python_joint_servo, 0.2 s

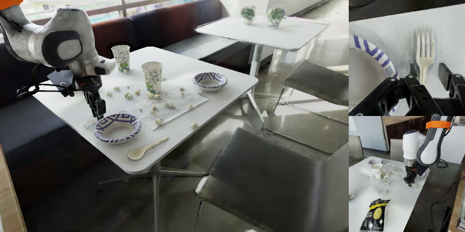R joints 13 19 5 -148 -6 167 23, 411 141 22, 1 0 -100, 1 100 0, 37. Camera 218 -531 473, 51 64 -58, 78 -63 -2
arm.servo_j([0.219, 0.334, 0.090, -2.587, -0.111, 2.914, 0.410])
arm.gripper.move(0.037)

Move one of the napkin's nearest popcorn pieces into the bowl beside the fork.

arm.servo_j([0.155, 0.268, 0.130, -2.498, -0.083, 2.750, 0.263])
arm.gripper.move(0.036)
